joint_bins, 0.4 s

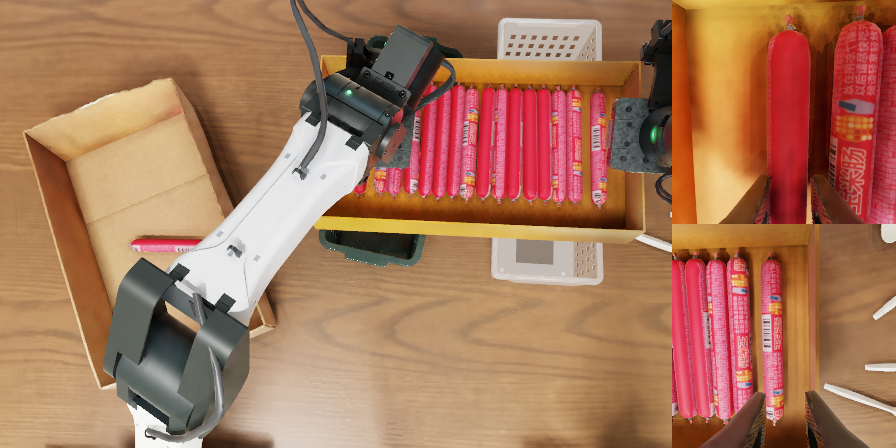R joints 1 98 87 -60 0 3, 386 -255 198, 33 -1 -94, -6 -100 -1, 20. L joints -32 123 102 -55 -12 -25, 422 35 108, 32 7 -95, -7 -99 -9, 20. Camera 144 -3 875, 21 9 -97, 2 -100 -9

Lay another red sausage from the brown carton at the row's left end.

128 128 128 128 128 128 54 127 113 137 116 127 120 53
